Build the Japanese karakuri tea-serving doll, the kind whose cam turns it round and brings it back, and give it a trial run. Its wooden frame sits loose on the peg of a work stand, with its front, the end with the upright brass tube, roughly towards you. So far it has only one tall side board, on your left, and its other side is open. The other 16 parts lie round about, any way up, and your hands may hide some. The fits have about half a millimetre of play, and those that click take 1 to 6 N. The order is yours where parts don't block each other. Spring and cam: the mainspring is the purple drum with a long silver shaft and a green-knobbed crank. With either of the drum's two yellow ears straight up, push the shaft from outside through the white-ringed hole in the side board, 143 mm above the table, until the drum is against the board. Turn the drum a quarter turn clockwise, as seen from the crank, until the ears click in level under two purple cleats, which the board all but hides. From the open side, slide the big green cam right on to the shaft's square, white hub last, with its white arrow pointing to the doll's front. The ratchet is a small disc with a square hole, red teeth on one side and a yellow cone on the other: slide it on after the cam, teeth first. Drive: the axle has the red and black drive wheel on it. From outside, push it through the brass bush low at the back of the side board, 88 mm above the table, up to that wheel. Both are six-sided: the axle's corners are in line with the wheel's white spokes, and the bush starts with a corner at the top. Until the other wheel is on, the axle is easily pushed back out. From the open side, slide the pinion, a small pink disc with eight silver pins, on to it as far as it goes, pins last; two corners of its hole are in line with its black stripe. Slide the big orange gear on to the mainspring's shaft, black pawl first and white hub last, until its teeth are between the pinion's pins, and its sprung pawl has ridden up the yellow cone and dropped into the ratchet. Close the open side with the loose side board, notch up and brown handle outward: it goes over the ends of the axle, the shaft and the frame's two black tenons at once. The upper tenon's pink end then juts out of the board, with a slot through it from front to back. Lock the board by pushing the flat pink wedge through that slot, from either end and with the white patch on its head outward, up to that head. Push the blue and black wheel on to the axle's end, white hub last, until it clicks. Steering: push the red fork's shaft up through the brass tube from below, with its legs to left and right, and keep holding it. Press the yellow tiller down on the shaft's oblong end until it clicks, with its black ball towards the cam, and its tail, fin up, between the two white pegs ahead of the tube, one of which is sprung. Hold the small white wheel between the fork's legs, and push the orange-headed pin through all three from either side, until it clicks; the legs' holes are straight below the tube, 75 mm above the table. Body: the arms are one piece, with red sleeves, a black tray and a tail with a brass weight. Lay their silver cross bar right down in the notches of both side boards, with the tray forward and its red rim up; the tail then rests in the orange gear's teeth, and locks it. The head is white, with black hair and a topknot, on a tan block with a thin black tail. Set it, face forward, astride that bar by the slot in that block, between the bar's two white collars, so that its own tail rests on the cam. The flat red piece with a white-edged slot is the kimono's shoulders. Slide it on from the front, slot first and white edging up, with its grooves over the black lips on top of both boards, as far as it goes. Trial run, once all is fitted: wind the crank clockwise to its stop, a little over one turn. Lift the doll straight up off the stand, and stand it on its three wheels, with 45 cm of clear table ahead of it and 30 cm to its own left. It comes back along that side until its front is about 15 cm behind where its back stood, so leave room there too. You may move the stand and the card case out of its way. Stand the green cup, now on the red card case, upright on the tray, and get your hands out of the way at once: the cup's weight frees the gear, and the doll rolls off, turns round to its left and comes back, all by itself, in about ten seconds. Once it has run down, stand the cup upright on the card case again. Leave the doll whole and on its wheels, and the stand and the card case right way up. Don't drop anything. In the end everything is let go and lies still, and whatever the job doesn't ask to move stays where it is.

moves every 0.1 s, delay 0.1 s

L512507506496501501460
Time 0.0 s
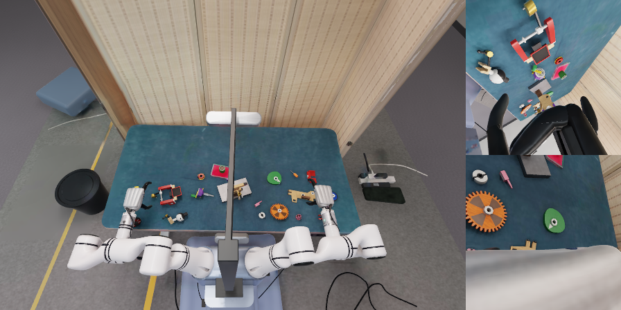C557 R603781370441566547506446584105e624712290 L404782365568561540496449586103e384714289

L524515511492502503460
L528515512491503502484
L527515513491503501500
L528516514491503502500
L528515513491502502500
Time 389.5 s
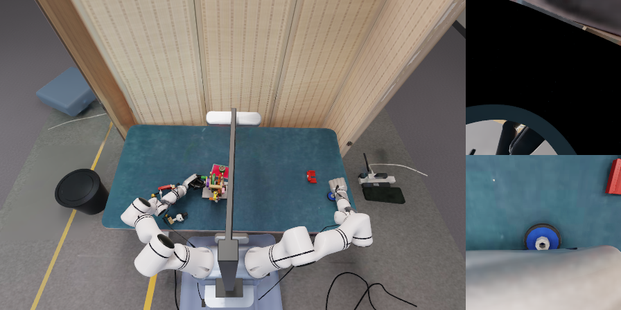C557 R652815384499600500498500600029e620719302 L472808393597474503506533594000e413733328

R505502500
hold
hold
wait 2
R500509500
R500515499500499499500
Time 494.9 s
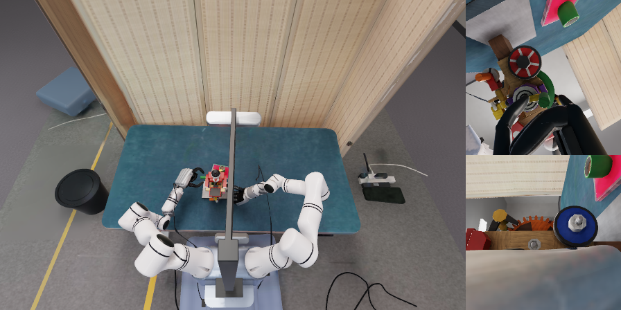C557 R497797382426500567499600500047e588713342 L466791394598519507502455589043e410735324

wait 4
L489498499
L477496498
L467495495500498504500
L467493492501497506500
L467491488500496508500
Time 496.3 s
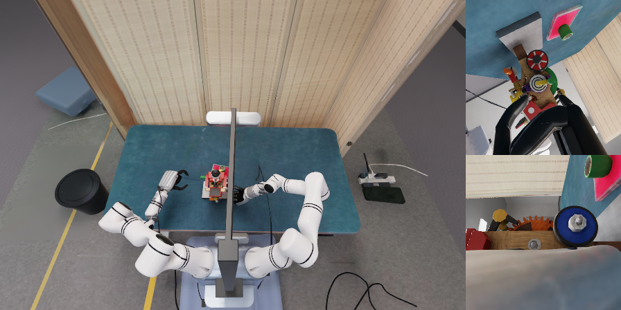C557 R497797382426500567499600500047e588713342 L445785387592536515504454589044e398723320

L472491485500494510500
L470491482499493511500
L472492484499494510500
L472492484500494510500
L472491484500494510500
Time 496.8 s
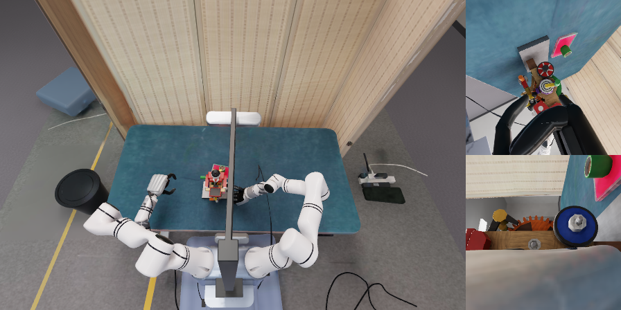C557 R497797382426500567499600500047e588713342 L429781378580555525504455589044e392712314

L474492485499494509500
L484495491500497506500
L487496492500497504500
L487496491500497505500
L487496491499497505500
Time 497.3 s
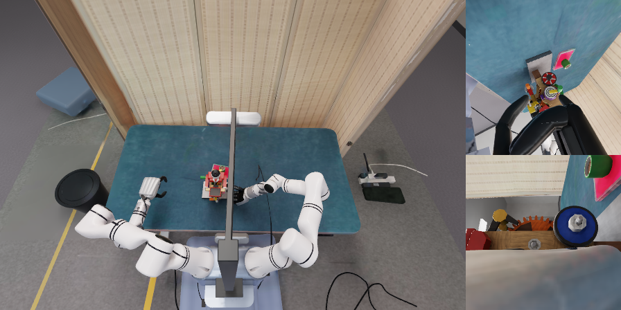C557 R497797382426500567499600500047e588713342 L422778374572563529503455589044e389707311

L489497493499498504500
L490498494500498503500
L492498495500498503500
L493498495500498502500
L492498495500498502500
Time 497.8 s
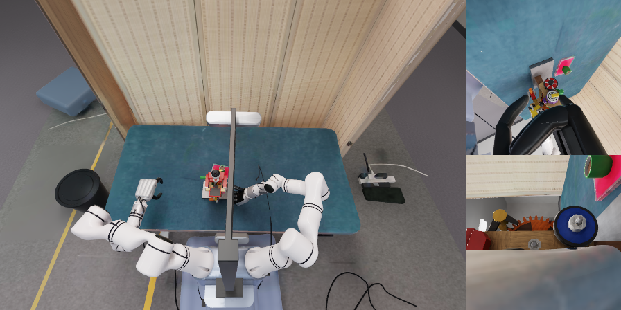C557 R497797382426500567499600500047e588713342 L417777371567568531503455589044e389704309

L492499494499498503500
L495499496
L497500497
L497501498
L498501498
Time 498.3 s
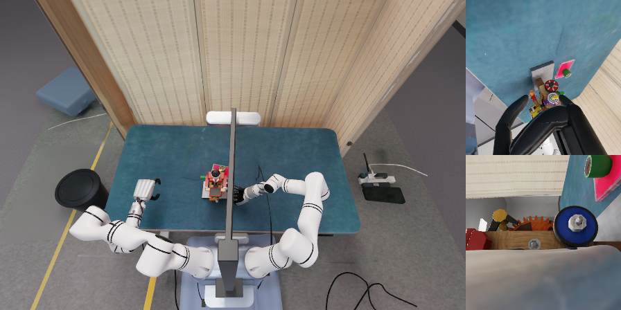C557 R497797382426500567499600500047e588713342 L415776370564570532503456590044e388703308

L498500499
L498500499
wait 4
R499499501
R497498501500500501490
R497497500
R496496500500500502490
R494494500
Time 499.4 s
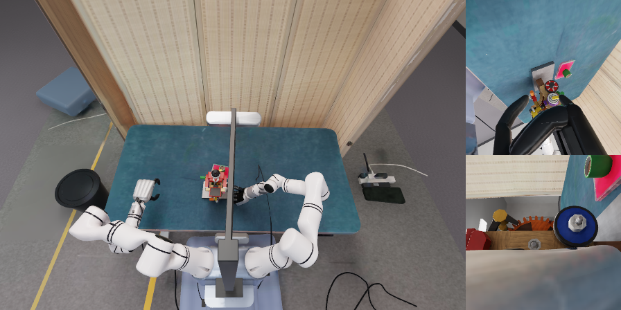C557 R497797382426500567499600499047e588713342 L415776370564570532503456590044e388703308

R493492501
R494489501
R494486501
R495484501
R495484501
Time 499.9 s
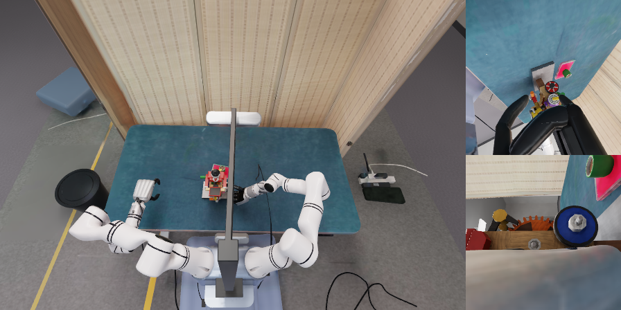C557 R498795382426500567499600499047e589711342 L415776370564570532503456590044e388703308

R495484501
R496485501
R496488502
R496491503
R495493503
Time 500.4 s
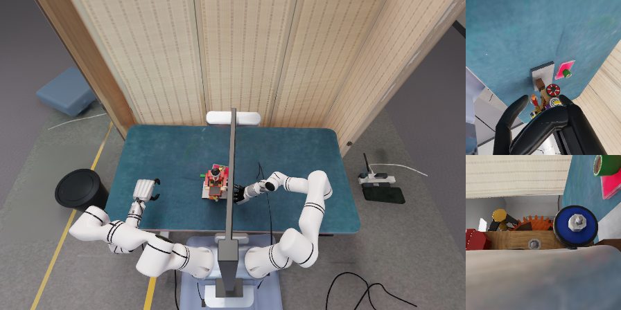C557 R498792381425500567499600498047e590709341 L415776370564570532503456590044e388703308

R495493503
R496493503
R496493503
R496494503
R498495504
R499497504
R500498503
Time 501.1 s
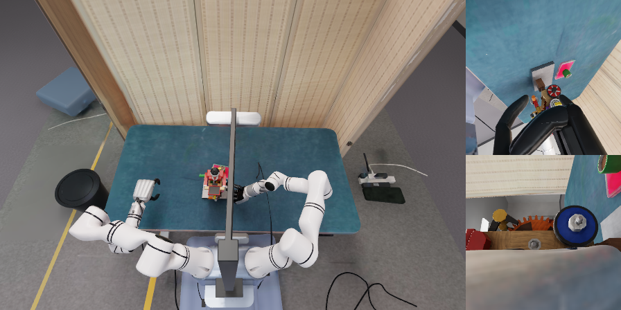C557 R496790381425499567498600499047e590708341 L415776370564570532503456590044e388703308

hold
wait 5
R510493504500504499490
R520485507500508498490
R527487508501509498490
R529493507500510499490
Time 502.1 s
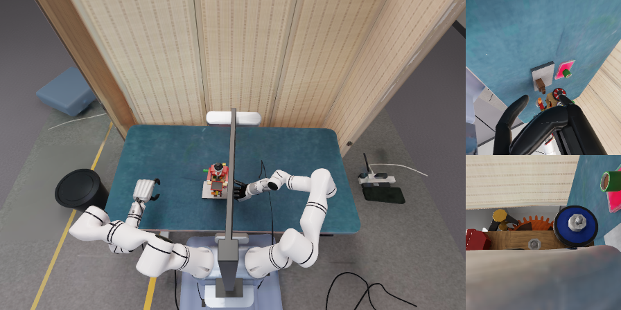C557 R504785385434499575499600500047e592701340 L415776370564570532503456590044e388703308

R532499509500512499490
R533500511500513499490
R521500506501507499490
R521501507501508500490
R526501509500512500490
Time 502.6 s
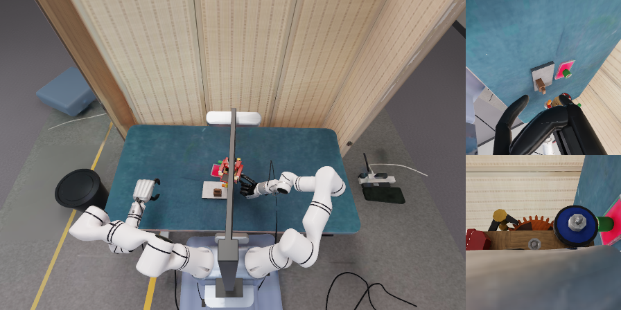C557 R517784391451500587498600499047e595694338 L415776370564570532503456590044e388703308

R522500507501508498490
R520499508501508499490
R526499512500513500490
R521502508500510499490
R518501507501509499490
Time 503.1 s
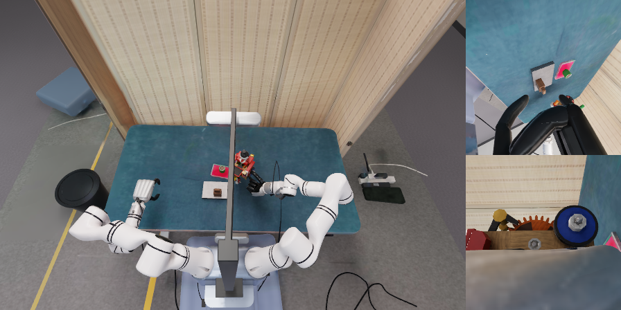C557 R532784397472500596499600499047e603699332 L415776370564570532503456590044e388703308

R523500509500514500490
R530501513500517498490
R528500511501516498490
R525500510501516499490
R526501510501516499490
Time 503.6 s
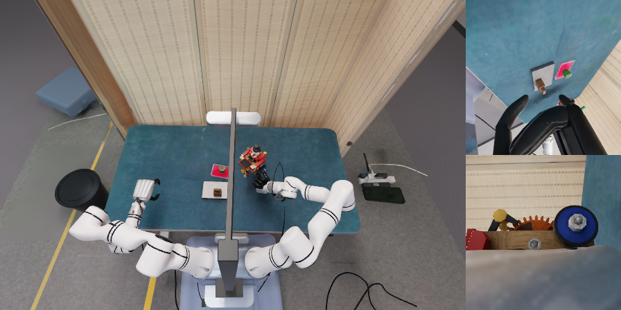C557 R544784402499500600498600500047e607706329 L415776370564570532503456590044e388703308

R524502509501516499490
R524503508500517498490
R524505506500517498490
R524505507501517498490
R525506506501517498490
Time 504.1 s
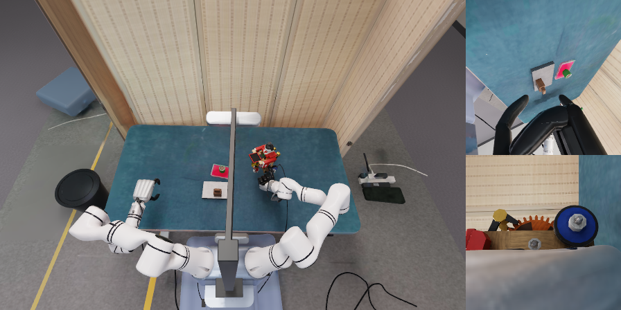C557 R557787406534501594497600499047e605714330 L415776370564570532503456590044e388703308

R525505505501517498490
R525505504501517498490
R524505504501517497490
R524505502501517497490
R525505501501517498490
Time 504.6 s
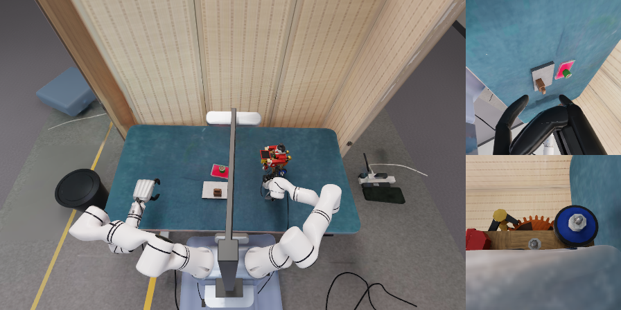C557 R568791407560502580497600500047e600721332 L415776370564570532503456590044e388703308

R526505500501517498490
R526504500501518497490
R526503498501518497490
R527503497500518498490
R528504496500518497490
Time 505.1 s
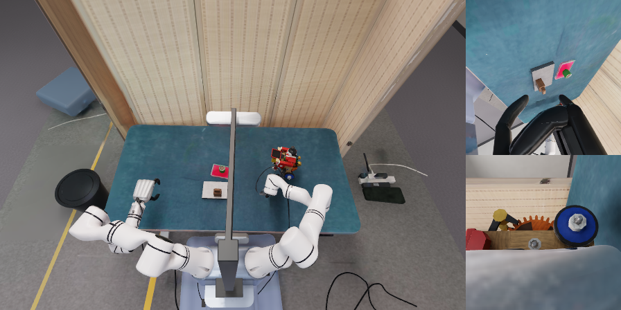C557 R579795405582502557497600501047e593726335 L415776370564570532503456590044e388703308

R528504495500518497490
R528504493500518497490
R529503493501518497490
R530504492500518498490
R531503491500519498490
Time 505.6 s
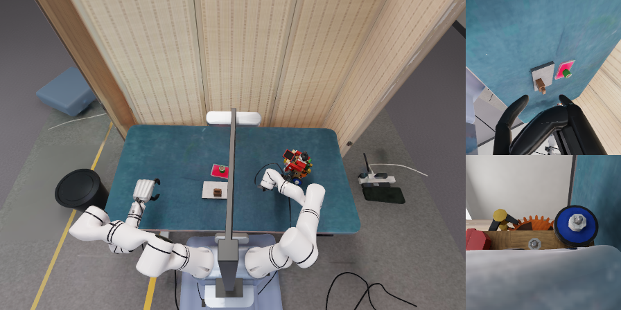C557 R591798402596502528497600502047e587730337 L415776370564570532503456590044e388703308

R532503490500519497490
R531503489499518497490
R530504489499518497490
R527504491500515497490
R518502494500509498490
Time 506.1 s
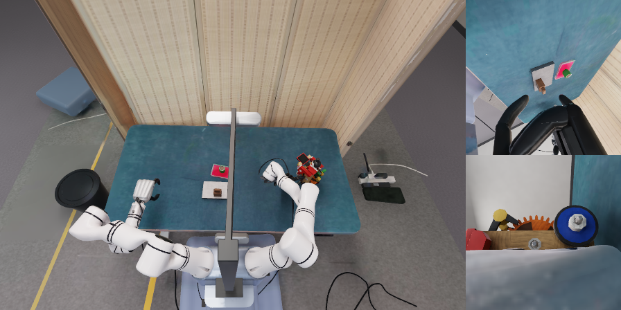C557 R605802398600502496498600502047e581731339 L415776370564570532503456590044e388703308

R514503495499507498490
R512506496499506498490
R513506495499505497490
R509501497499503497490
R506501498
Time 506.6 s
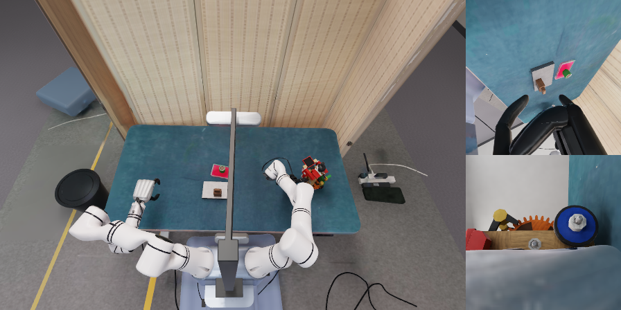C557 R610806396599502484498600502047e577733340 L415776370564570532503456590044e388703308

R505502498
R506503497
R507503498500501497490
R507503499500501497490
R506501499499500497490
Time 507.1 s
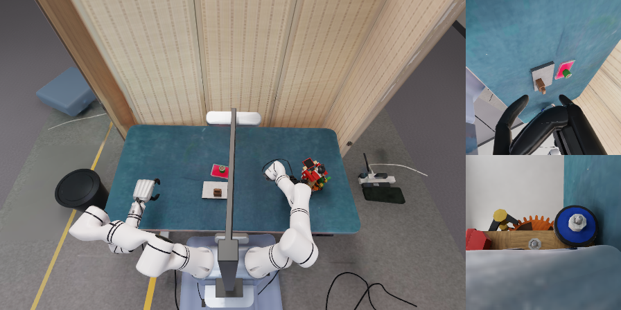C557 R610810396598503482498600503047e575734340 L415776370564570532503456590044e388703308

R506498499499500497490
R504497498
R504497498
R503497498
R503497498
R503497498
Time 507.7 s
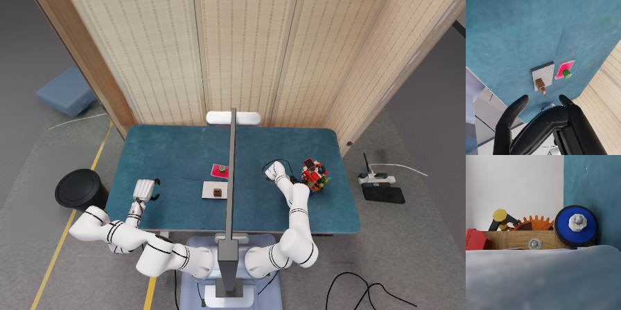C557 R611810396598502482499600502047e573734340 L415776370564570532503456590044e388703308

R503498500
R502499500
hold
hold
hold
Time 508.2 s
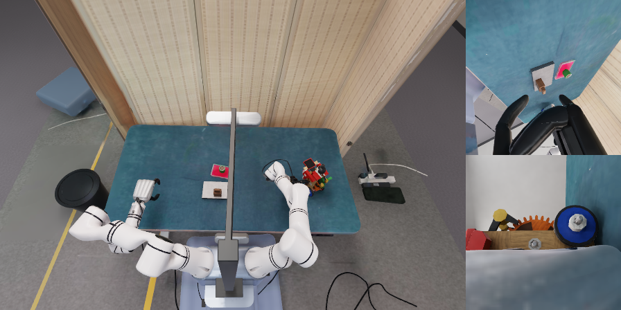C557 R611810395598500482500600502047e573735340 L415776370564570532503456590044e388703308

R500501500
R500503500
R500504500
R500503500
R501503500
R500505500
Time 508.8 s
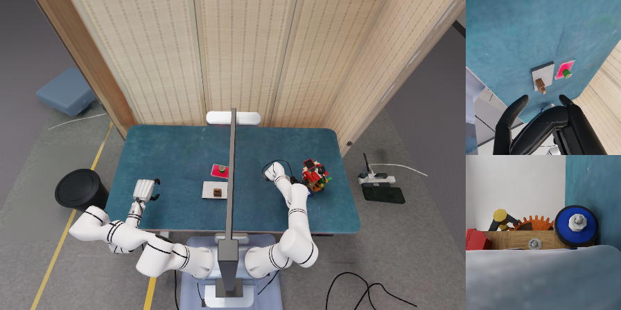C557 R611811395598500482500600502047e572735340 L415776370564570532503456590044e388703308

R499506500
R500500500500500500490
R500500500
hold
hold
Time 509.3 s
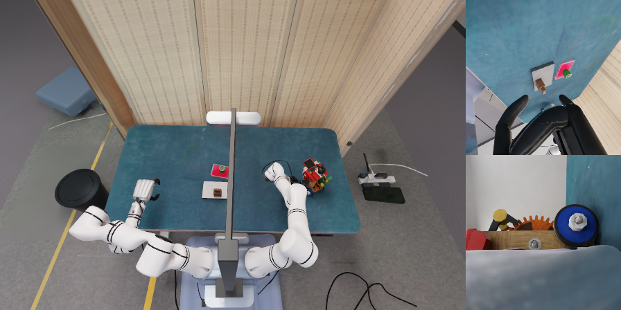C557 R612811396598499483501600502047e571735340 L415776370564570532503456590044e388703308

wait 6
R499502500
R499502500500500500517
R498503500500500500517
R498502500500500500519
R499502499500500500512
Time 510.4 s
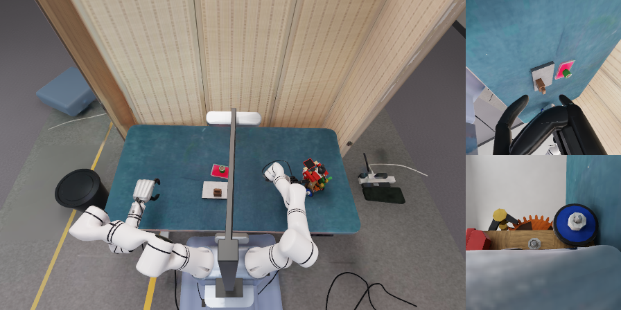C557 R612811396598499483502600502055e570735340 L415776370564570532503456590045e388703308

R499502499500500500507
R499502499
R499501500
R499500500
R493501498
R487501497
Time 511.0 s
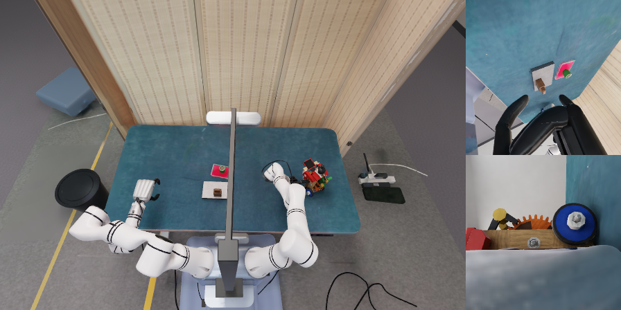C557 R611811395598499482502600502059e570736340 L415776370564570532503456590045e388703308

R479500497500499501500
R475498497501500502500
R470497497502500504500
R465495498504500506500
R475496499503500505500
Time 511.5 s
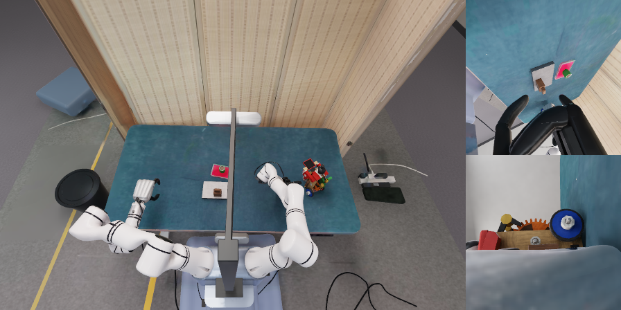C557 R597811394598505481496600506059e570735340 L415776370564570532503456590045e388703308

R476495499504500506500
R470493498506501509500
R468493501506500510500
R469492500506501510500
R467491499507501510500
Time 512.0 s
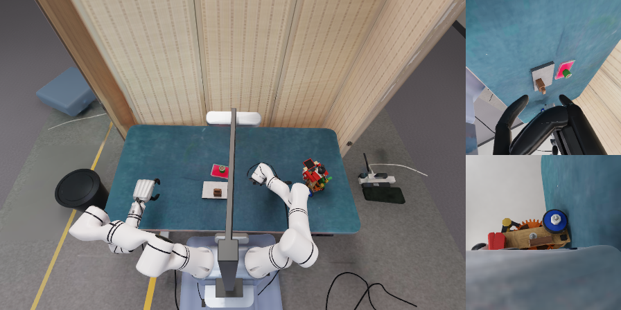C557 R584808393596520480483597515059e573734340 L415776370564570532503456590045e388703308

R467492500507500510500
R468492500506501510500
R467492500507501511500
R467492501507501510500
R468494500507501510500
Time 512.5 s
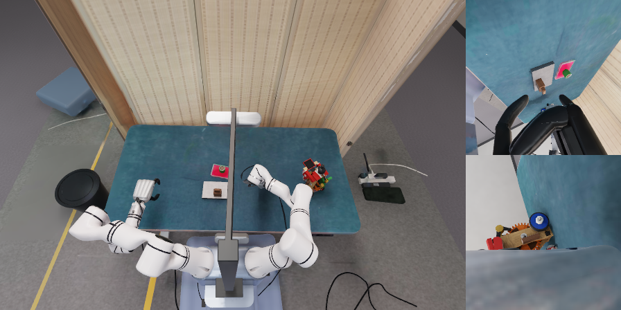C557 R565804393589542482464589529059e575735339 L415776370564570532503456590045e388703308

R465496500508500511500
R467498500507500510500
R467499500508500510500
R465500501509501511500
R467501500507500510500
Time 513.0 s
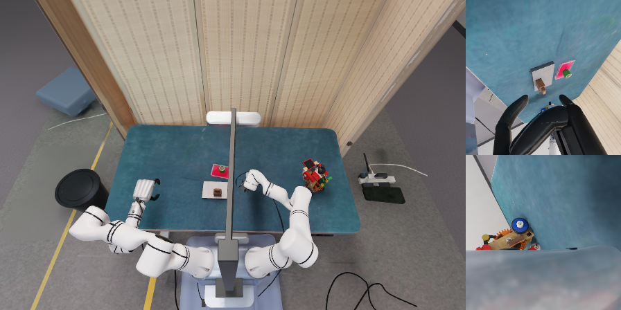C557 R548803393579560487449575542059e574738337 L415776370564570532503456590045e388703308

R468502500507500510500
R466503500509500511500e497505497
R468503500508500509500e496503499
R469502503507499508500
R466502505508499511500
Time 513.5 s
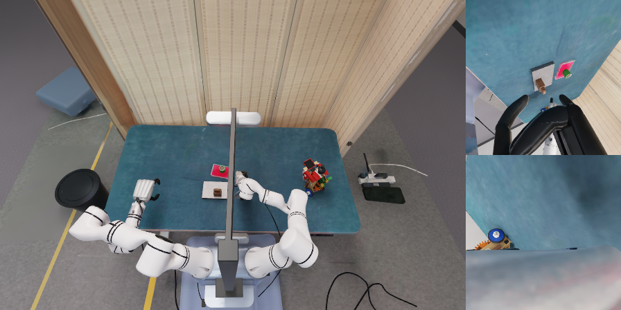C557 R531805394566575495438558553059e571742336 L415776370564570532503456590045e388703308

R470503504507499510500
R472503509505499510500e496500501
R470503514505500512500e495496504
R474501516505499510500
R475502517504498510500
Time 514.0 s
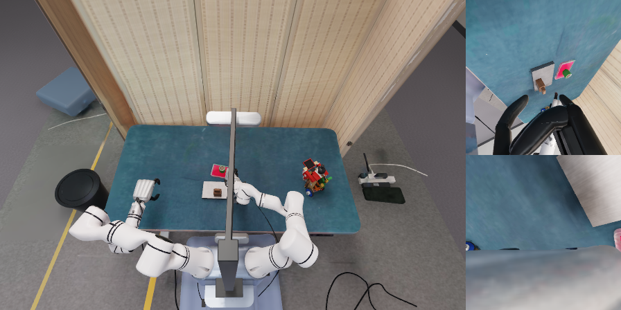C557 R516806399550587505428538557059e568743335 L415776370564570532503456590045e388703308

R474503521503499511500
R475502524503499512500e494495505
R474502524502499512500e494493506
R476501526503498511500
R477502524503498511500
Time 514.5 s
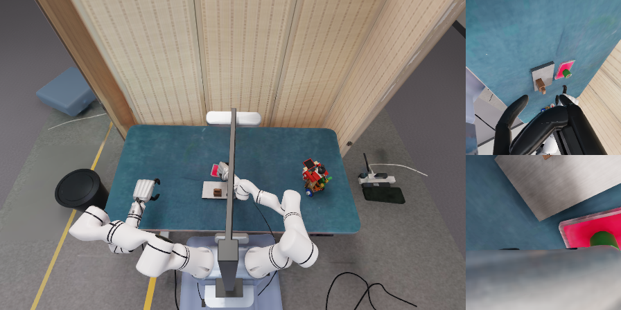C557 R503807409531594509421521557059e565743336 L415776370564570532503456590045e388703308

R486502515502499507500
R489501512501499506500
R487501513501499506500e492494504
R488500512501500506500e492494505
R492500510502499503500
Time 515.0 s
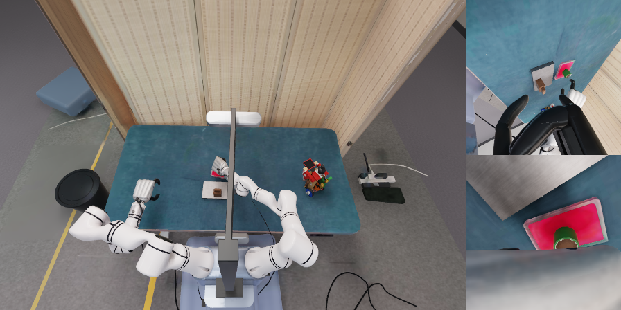C557 R494808417516598512417507556059e561743336 L415776370564570532503456590045e388703308

R495501508501499502500
R494501506500499503500
R495500506501500503500
R495500506501500502500
R494500505500500503500
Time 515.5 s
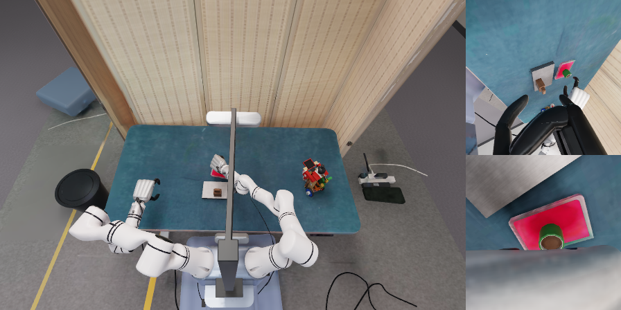C557 R491809421512598514417503555059e558743336 L415776370564570532503456590045e388703308

R495500505
R498501503
hold
hold
hold
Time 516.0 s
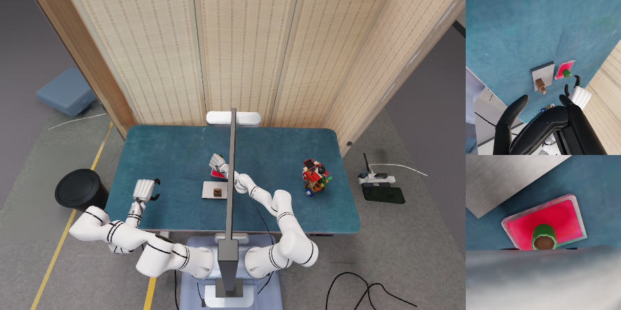C557 R490809422510598514417501555059e556742336 L415776370564570532503456590045e388703308

hold
R515497497498501498473
R529495493496503495473
R537494492496504492489
R520497493498502495500
R520497493497502495500
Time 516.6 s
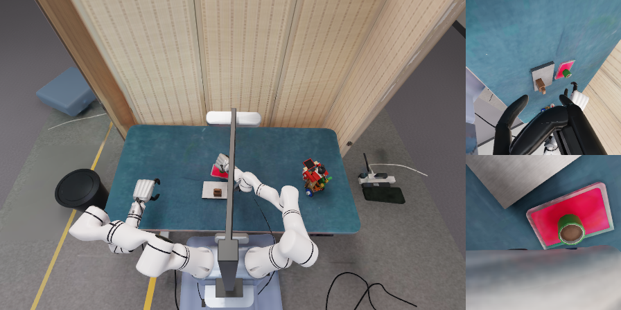C557 R501807420517598509420509559036e565738339 L415776370564570532503456590045e388703308

R528496491496503493500
R536494492496504492500
R522497493497502495500
R522497493497502496500
R529496491495503494500
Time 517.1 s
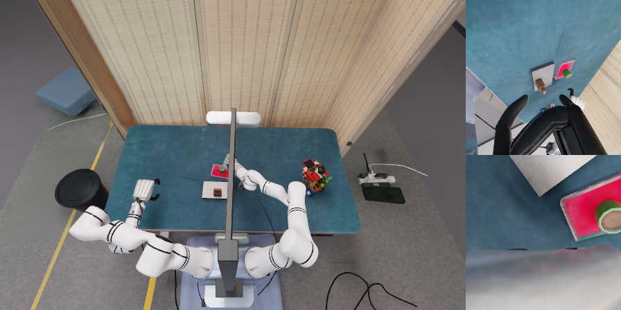C557 R513805415527596501424521561036e572732341 L415776370564570532503456590045e388703308

R537495492495504492500
R521496494497502495500
R521498492498502495500
R529498489498503493500
R537498489497505492500
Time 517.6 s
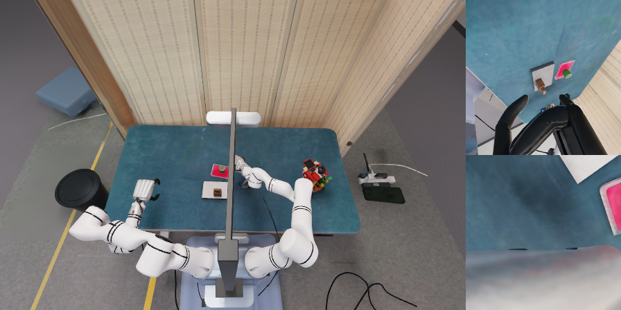C557 R526803412536593494430531564036e577727342 L415776370564570532503456590045e388703308

R521499493498503495500
R520501492500503495500e509506495
R528503487502504493500e512510492
R534504484502505492500
R531506484503504492500
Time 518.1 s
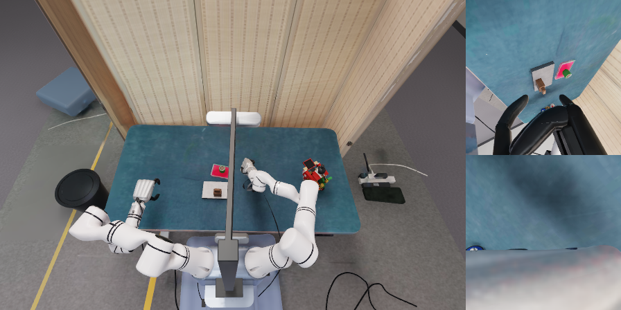C557 R541803407545589490439539569036e583728340 L415776370564570532503456590045e388703308

R531508484505505492500
R531510481506506492500
R518507488503503495500
R518507489504502495500
R526507487507503494500
